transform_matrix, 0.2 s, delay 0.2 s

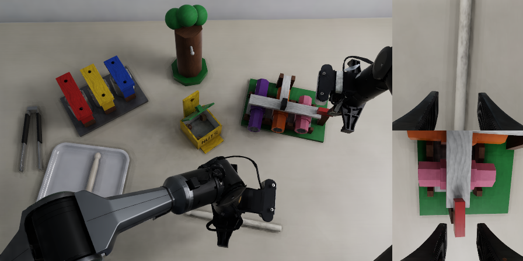R 401 -323 109, 17 13 -98, 97 -21 14, 27. L 161 -74 67, -2 -15 -99, -99 17 0, 36. Camera -2 1 856, 41 0 -91, 0 -100 0
right matrix: 0.188 0.968 0.169 0.401 0.969 -0.210 0.127 -0.323 0.159 0.140 -0.977 0.109; gripper: 0.027
left matrix: -0.166 -0.986 -0.022 0.161 -0.974 0.167 -0.150 -0.074 0.151 -0.004 -0.988 0.067; gripper: 0.036

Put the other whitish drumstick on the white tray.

left matrix: -0.180 -0.983 -0.025 0.157 -0.974 0.182 -0.138 -0.074 0.141 -0.001 -0.990 0.065
